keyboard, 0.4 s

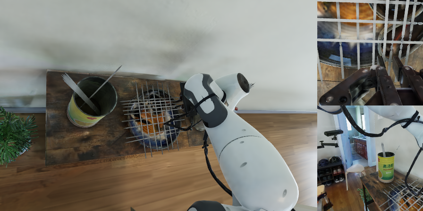R 497 690 243, -4 100 3, -22 -4 97, 19. Camera 769, 47 84 27, 87 -49 0

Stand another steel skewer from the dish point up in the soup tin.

> x1
